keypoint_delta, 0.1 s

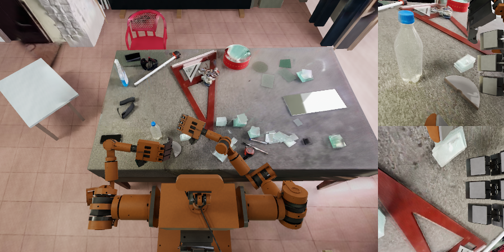R 5 1251 647, 33 91 24, 20 18 -96, 53, tips -134 -50 134, -152 -110 132, -131 -139 130, -106 -164 117. L -229 1221 500, -19 74 64, 80 -26 54, 77, tips -132 52 135, -169 139 127, -145 167 127, -118 191 115. Camera 1374, -1 87 49, 100 1 0

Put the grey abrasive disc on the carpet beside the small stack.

done
